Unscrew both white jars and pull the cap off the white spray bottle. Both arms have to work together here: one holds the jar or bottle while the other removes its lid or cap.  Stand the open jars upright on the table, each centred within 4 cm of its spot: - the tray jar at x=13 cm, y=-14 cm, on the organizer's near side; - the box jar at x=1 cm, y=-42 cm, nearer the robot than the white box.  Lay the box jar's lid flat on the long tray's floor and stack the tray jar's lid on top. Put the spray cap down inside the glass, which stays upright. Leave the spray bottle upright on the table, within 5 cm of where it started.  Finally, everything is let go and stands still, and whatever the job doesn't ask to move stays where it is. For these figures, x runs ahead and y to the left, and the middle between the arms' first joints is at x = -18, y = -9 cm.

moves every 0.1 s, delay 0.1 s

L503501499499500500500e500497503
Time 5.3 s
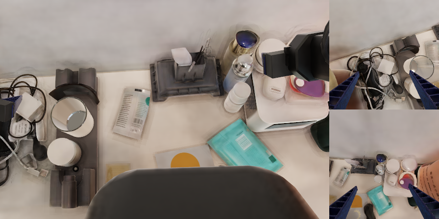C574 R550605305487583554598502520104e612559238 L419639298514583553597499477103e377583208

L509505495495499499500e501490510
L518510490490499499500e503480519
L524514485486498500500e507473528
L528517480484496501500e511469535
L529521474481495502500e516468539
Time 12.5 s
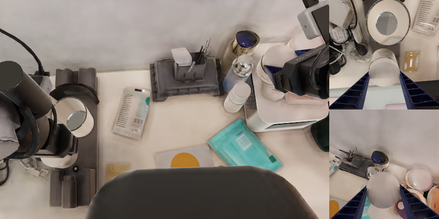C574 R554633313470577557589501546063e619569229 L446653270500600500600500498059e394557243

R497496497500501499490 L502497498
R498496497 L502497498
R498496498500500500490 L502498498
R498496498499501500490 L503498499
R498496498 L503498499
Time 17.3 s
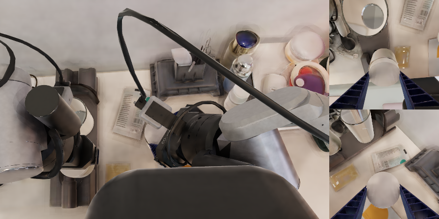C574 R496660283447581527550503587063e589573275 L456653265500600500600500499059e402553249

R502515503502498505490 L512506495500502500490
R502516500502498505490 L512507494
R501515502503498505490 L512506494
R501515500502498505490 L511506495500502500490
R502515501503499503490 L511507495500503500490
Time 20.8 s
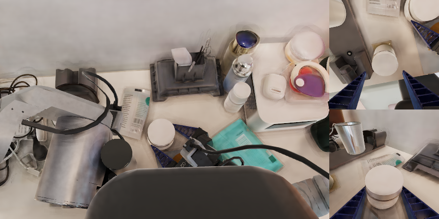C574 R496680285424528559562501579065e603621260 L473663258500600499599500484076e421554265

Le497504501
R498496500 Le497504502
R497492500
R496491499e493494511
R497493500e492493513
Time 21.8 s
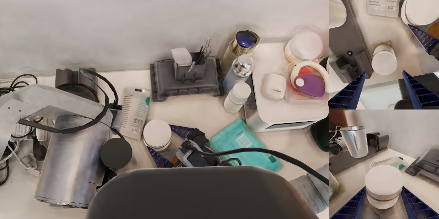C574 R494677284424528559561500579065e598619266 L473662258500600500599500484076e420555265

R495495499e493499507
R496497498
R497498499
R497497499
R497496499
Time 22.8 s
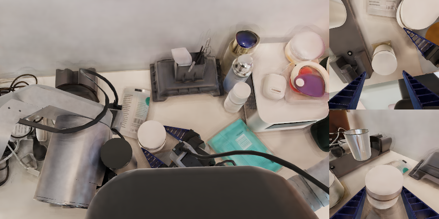C574 R491674283424528559561500579065e595619268 L473662258500600500599500484076e420555265

R497496500
R498496500
R498497500
R499498500
R499498501
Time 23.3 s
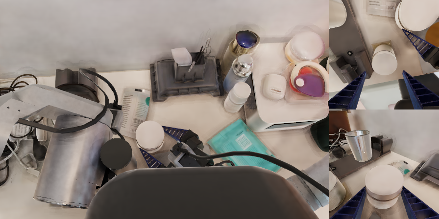C574 R490673283424528559561500579065e595619268 L473662258500600500599500484076e419556265

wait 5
L502500504e502500501
L508500514e507502505
L516501526501499501500e514505509
L522500535e519508513
L526500539e520510513
L526500539e521511513
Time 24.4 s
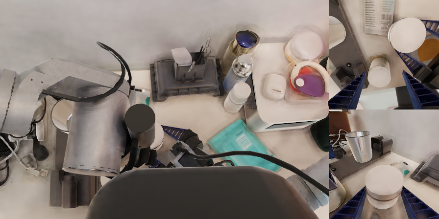C574 R490673283424528559561500579065e595619268 L479662270499600501599501484076e425558269

L524500534e519511511
L520500527499500499500e516509509
L513500516e510506505
L505500506e504502502
hold
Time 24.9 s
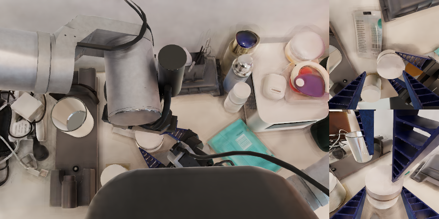C574 R490673283424528559561500579065e595619268 L488662284500600500599500485076e432562274

hold
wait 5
L504504497
L508507495
L508508495
L504509497
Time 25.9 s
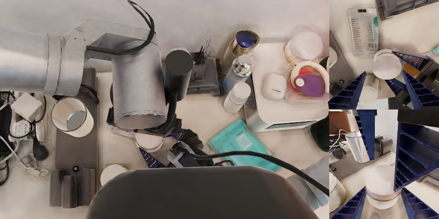C574 R490673283424528559561500579065e595619268 L490664283500600500599500484076e434563275

L502510499
L500508499e498511505
L500506500e496511505
L500506499
L500505500
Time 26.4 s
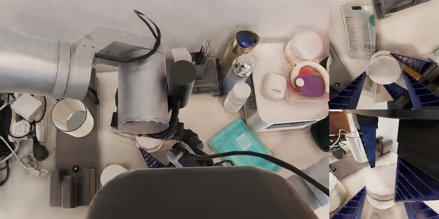C574 R490673283424528559561500579065e595619268 L491668282500600500599500484076e435567276

L500503500
L500502501500500500472
L500501501500500500472
L500501501500500500484
L500500501500500500486
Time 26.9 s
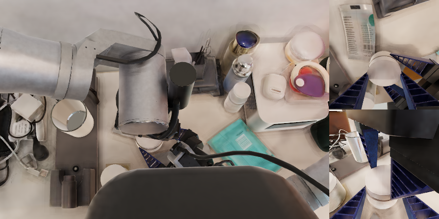C574 R490673283424528559561500579065e595619268 L491669282500600500599500484062e435567277

L500500500500500500486
L500500500500499500486
L500500501501476500490
L500500501501452500490
L499500501500445500490e493497498
L499500501500446500490e493498498
L499500500500445499490
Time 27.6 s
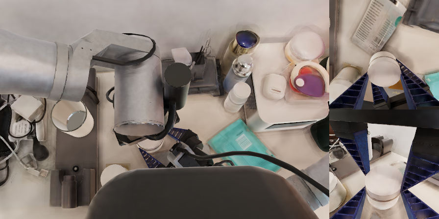C574 R490673283424528558561500579065e595619268 L491669282499600500587500549063e435565276

L500500500500445499490
L499500500500446500490
L499500500500447500490
L499500499500462500490e500498499
L499499499500477501490e497503501
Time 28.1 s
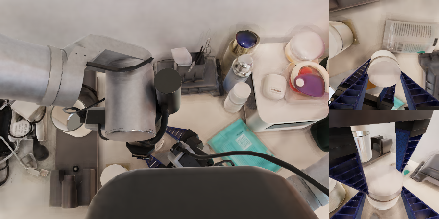C574 R490673283424528559561500579065e595619268 L492669282500600500507500600062e435561274

L499498499499481500490
L499497500500481500490
L499494500500489500490
L499492500
L499488500
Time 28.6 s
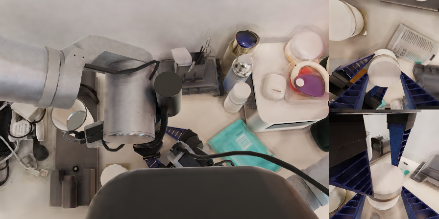C574 R490673283424528559561500579065e595619268 L492667282500600500478500597062e434560273

L498486501e490501499
L498485502e489502499
L500492502
L501497501
hold
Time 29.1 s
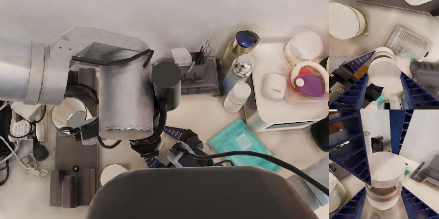C574 R490673283424528559561500579065e595619268 L491662282500600500478500597062e431560272

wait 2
R505499497500501500490 L494501498500495500490
R510498494500502500490 L488502497500491500490
R513498491500502501490 L486502497500490500490
R513498492500502501490 L486502496500490500490
R513498492500503500490 L486502496501490500490
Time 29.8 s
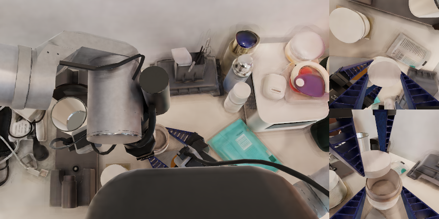C574 R494672281425527561563500578065e597620266 L487662281500600500465500594062e427559271

R512497492501503501490 L486502496501490500490
R512498491e503499498 L487502496500491500490e487503497
R513498492500502501490e501497500 L486503495500490500490e486504497
R512497492501502501490 L487503495500490500490
R513498492500502501490 L487502495500491500490
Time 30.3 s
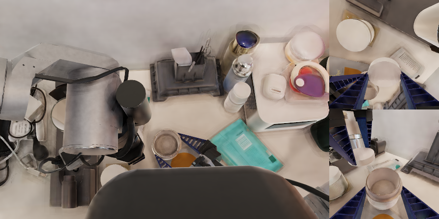C574 R500670278428524565567500575065e600620264 L480663278500600500448500586062e421558268

R514499492500502500490 L486502496500490500490
R513498493500503500490e501498500 L486502496500490500490
R513498493e499499502 L486502496500490500490
R512498493500501501490 L487502496500490500490
R514498494501502501490 L487503496500490500490
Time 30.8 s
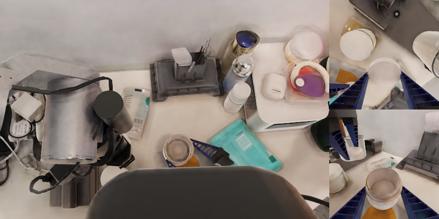C574 R507669275430523568569500572065e602619262 L473664276500600500433500574062e416558265

R514500494500503500490 L487503496500490500490
R515501495e500499500 L486503496500490500490
R514499495500502500490e499498503 L486503496500491500490
R512498495501502500490 L487503496500491500490
R513500495500502500490 L487504497500491500490
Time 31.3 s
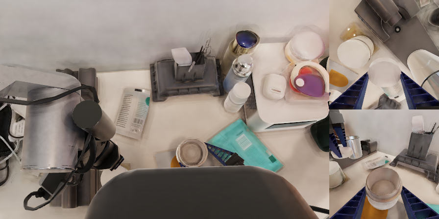C574 R514668273433521571573500569065e604618261 L466666274499600500421500561062e411558262

R515501495499503500490 L487505498501492500490
R515501496e501499500 L487506498500492500490
R515501496500502500490e500498502 L487507497500492499490
R513500496501502500490 L488507499500492499490
R514501496500503500490 L488508498499494500490e496499496
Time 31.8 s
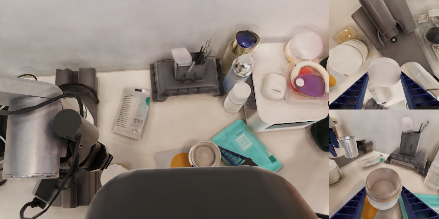C574 R521667272436521574575500566065e606616259 L459669273500600500412500548062e405559259

R516501497 L489509501500495500490e498499498
R515501497499502500490 L489510502500495500490
R515501497500502499490 L489510501500495500490
R515501497500503499490 L489510501500494500490
R516502497 L490510501500495500490
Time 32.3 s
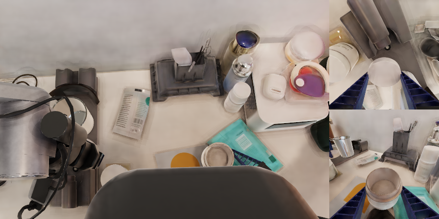C574 R529667271439521576578500562065e609614256 L453673273500600500408500539062e403561257

R514501497499502500490 L490510501500495500490
R514501497500502500490e503497497 L493511503500497500490
R515500498500503500490 L495513504
R515502497 L498511502
R515501497500502499490 L499508500
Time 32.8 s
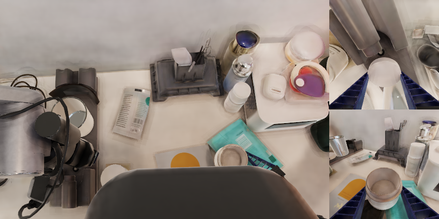C574 R536668270442521579581501559065e611612254 L450679274500600500406500535062e400566258

R515501497500503499490 L501505500e485526498
R515501497 L501503500e486525498
R515501497499502500490 L501502500500499499514
R515501498500503500490 L501501501500499500511
R515500498 L500500501500500500507
